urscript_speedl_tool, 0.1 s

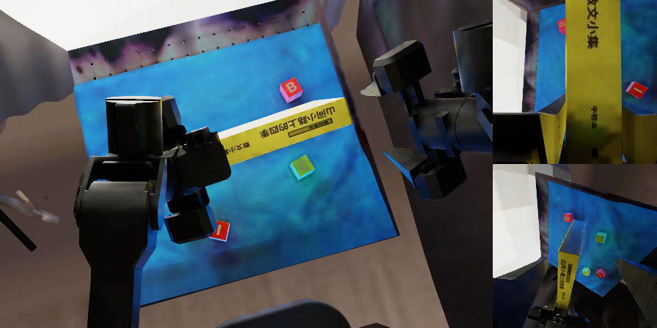R 176 604 200, -43 85 31, 42 49 -77, 86. L -79 670 164, 23 88 42, 30 35 -89, 35. Camera 850, 0 97 23, 100 0 0

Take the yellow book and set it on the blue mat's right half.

speedl(in_tool([-0.008, -0.016, 0.048, -0.13, -0.10, 0.52]), a=5) # right
rq_move(0) # right
speedl(in_tool([0.018, 0.010, 0.043, 0.07, 0.04, 0.15]), a=5) # left
rq_move(254) # left
